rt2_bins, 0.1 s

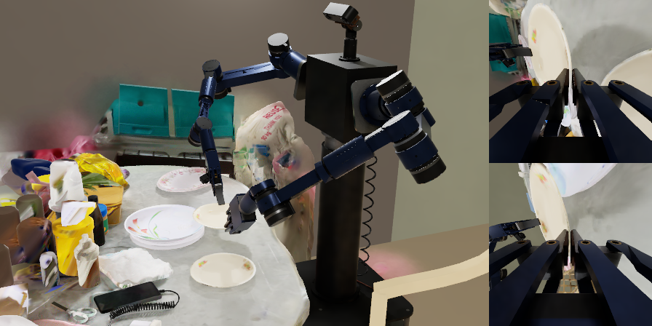R 426 51 94, 7 82 -57, -17 -56 -81, 2. L 461 240 96, 3 -74 -67, 5 67 -74, 4. Camera 935 1678 851, -32 -88 -34, -94 34 0

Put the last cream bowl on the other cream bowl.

0 128 133 128 129 128 128 255 128 133 128 129 128 128 255
